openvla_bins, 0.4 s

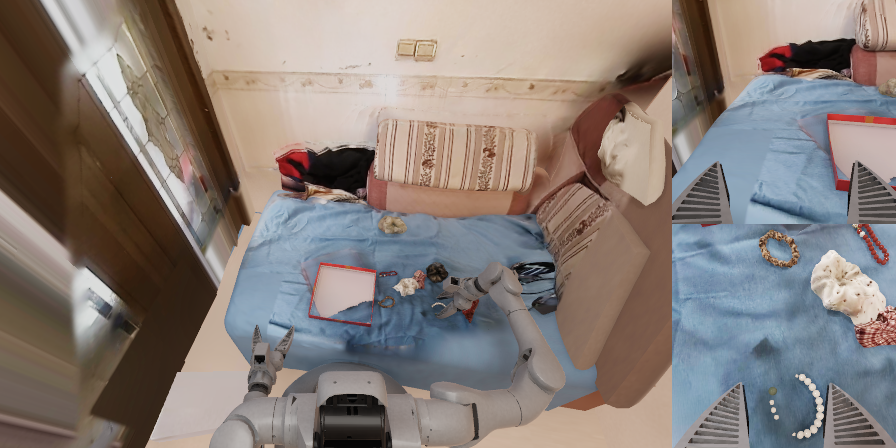R 435 348 1313, -35 53 77, 26 -74 62, 77. L -220 377 1130, 2 -45 89, 100 1 -2, 119. Camera 1273, -2 -66 -75

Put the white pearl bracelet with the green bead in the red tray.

132 129 134 124 128 123 168 128 128 128 128 128 128 253
